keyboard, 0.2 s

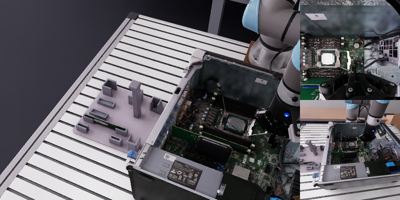R 326 760 504, 0 100 0, 91 0 -42, 0. Camera 828, 0 77 64, 100 0 0

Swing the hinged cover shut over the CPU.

> x1
